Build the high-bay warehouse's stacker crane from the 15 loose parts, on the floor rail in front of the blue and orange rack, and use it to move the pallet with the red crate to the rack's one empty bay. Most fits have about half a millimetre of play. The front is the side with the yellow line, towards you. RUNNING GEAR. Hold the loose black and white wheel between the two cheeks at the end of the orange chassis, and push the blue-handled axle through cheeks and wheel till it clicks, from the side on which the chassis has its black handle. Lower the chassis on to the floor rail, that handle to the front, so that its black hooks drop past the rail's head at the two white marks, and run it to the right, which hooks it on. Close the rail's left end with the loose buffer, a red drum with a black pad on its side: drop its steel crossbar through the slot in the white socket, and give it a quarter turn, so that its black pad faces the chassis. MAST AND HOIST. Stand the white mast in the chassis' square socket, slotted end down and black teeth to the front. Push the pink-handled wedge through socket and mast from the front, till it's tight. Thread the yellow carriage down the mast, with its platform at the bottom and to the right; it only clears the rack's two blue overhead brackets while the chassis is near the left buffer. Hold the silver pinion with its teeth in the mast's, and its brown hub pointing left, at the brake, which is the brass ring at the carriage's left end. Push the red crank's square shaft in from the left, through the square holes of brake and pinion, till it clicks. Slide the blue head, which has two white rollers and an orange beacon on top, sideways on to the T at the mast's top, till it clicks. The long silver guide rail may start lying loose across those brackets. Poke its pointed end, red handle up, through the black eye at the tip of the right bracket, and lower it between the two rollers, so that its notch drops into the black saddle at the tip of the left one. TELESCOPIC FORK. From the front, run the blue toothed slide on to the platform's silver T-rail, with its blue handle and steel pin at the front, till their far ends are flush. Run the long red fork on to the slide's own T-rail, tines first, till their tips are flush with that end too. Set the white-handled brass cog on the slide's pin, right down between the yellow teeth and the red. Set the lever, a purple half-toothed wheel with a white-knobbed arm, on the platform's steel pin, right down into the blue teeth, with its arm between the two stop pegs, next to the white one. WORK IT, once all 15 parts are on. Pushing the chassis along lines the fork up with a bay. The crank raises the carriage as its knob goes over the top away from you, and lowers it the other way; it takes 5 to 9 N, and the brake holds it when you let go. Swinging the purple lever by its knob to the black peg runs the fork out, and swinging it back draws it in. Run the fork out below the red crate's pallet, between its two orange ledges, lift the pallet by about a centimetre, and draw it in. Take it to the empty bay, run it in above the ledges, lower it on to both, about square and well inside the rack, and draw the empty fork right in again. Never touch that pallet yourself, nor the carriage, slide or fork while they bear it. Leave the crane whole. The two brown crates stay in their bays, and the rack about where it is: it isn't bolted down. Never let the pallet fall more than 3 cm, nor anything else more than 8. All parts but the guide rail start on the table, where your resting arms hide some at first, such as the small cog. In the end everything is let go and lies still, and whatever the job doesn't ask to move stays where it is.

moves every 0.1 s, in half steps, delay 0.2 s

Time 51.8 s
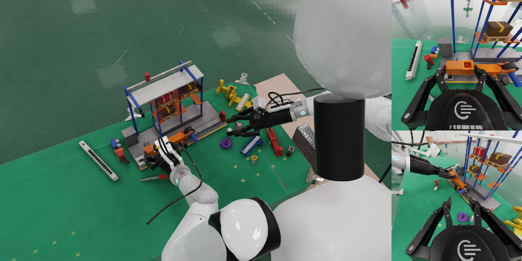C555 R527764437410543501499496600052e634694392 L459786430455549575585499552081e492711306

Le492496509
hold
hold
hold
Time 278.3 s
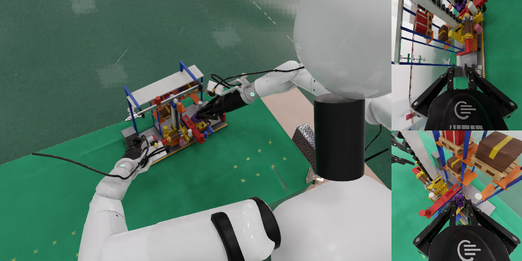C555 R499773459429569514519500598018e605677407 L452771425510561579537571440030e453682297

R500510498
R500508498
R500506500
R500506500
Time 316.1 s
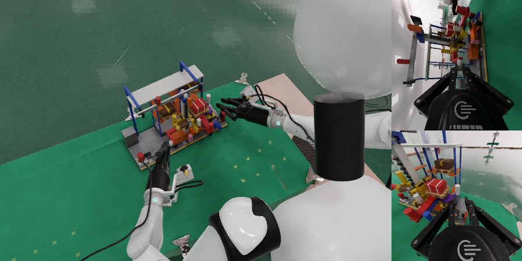C555 R521764469426534558561499579028e636697387 L472766419508529595519593470015e487708281

R479504502 L487534516489502496490
R479502502 L486528518489500496490
R482502501 L487524516489500494490
R486502499 L490514512493502497490
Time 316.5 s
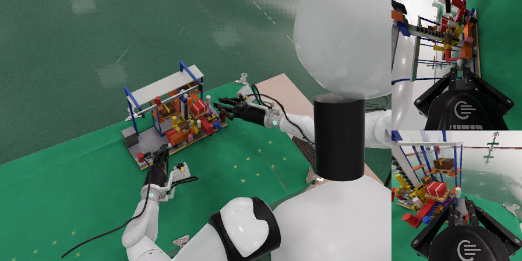C555 R519765471426534558561499579028e633697388 L471774422510537592524589462016e482706286

R488502500 L492510511494500497490
R488502500 L492510509493500497490
R486500499 L492510511493500497490
R488500498 L493504507
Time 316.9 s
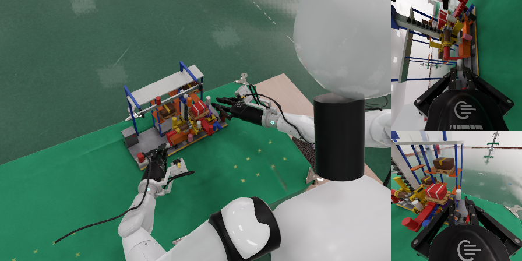C555 R517766471426534558561499579028e631698389 L469777424512542590528586456015e478704290

R488502498 L493504507494500499490
R488504500 L490506508491500496490
R486502499 L490504510492502499490
R488500498 L493502505
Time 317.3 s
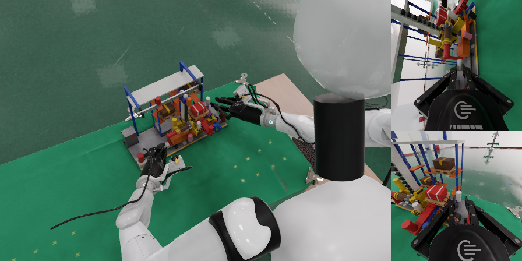C555 R516766472426534558561499579028e630698389 L468779426513546588531582452015e475703293

R493500497 L496502501
R494500497 L498502498
R494500497
R494500497
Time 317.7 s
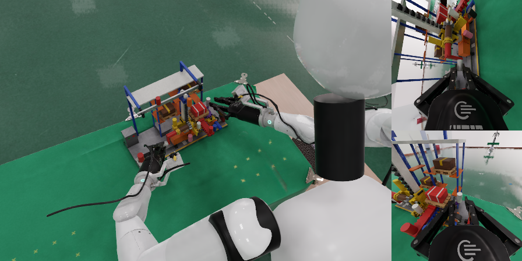C555 R515767472426534558561499579028e628698389 L467779427513548587531581450015e472701295

R496500497 L500502498
hold
hold
hold
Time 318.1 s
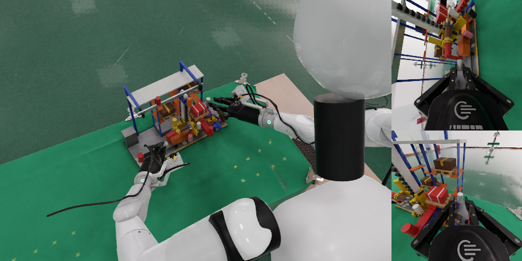C555 R514767472426534557561499579028e627697390 L467779427513548587531581450015e472701295

hold
R490504508502492502500
R482510519502484502500
R477504524509484498500
R468492518509490498500
R475494503504496499483
R490498498500498500483
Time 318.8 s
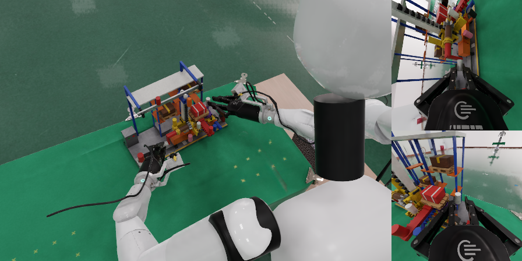C555 R512769476422533553556500583028e621694395 L467779427513548587531581450016e472701295

R500502500500500500488
R500500500500500500494
R505500497500500500494
R511502496500500500495
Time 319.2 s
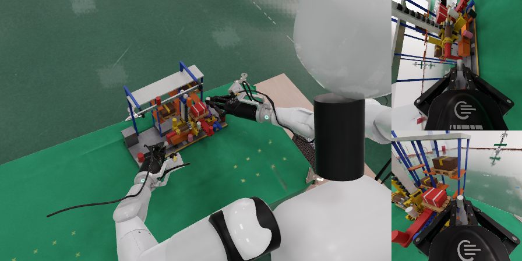C555 R510768476421533552555499584017e618694395 L467779427513548587531581450016e472701295

R515502495500500500505
R518502493
R520502492
R520502490
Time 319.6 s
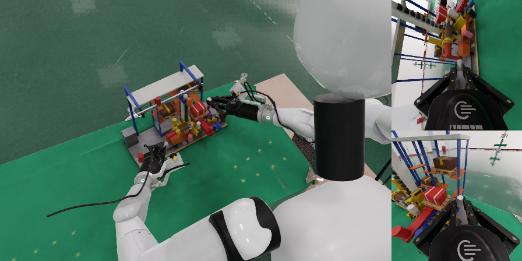C555 R511768475421533552555499584017e620694395 L467779427513548587531581450016e472701295

R519504485
R519504483
R518504479
R517504477
